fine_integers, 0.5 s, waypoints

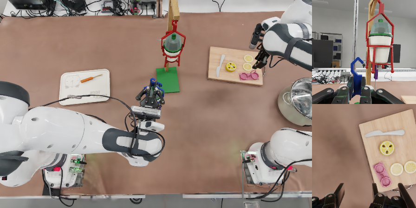R 415 -460 267, 0 1 -100, 92 -40 0, 50. L 288 42 291, 98 -16 12, -17 -98 4, 14. Camera -92 24 1045, 36 1 -93, 0 -100 -1
41499,-45984,26687,-26223,-17198,-65,4996,28801,4204,29129,19862,-1272,22285,1368

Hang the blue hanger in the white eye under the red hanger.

41494,-46002,26676,-26235,-17207,-68,4989,36311,5272,27854,21144,50,23195,11
